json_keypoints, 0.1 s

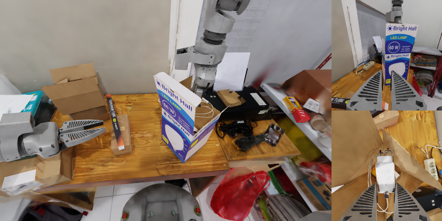R 434 -125 307, 2 3 -100, 98 -18 2, 47. L 332 216 297, 42 -87 -25, -90 -43 0, 22. Base. Head -4 48. Camera 55 22 679, 67 -7 -74, -6 -100 4
{"right": {"points": [431.7, -128.4, 426.7, 401.5, -119.1, 306.3, 467.2, -130.9, 307.4]}, "left": {"points": [281.8, 321.2, 326.6, 313.0, 207.2, 297.2, 351.3, 225.6, 297.1]}, "base": [0.0, 0.0, 0.000], "head": [-0.071, 0.840]}

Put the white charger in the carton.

{"right": {"points": [434.2, -128.9, 424.7, 409.1, -120.5, 303.8, 468.7, -131.1, 305.9]}, "left": {"points": [281.8, 321.3, 326.5, 312.5, 206.9, 297.2, 351.8, 225.8, 297.1]}, "base": [0.1, 0.0, 0.000]}
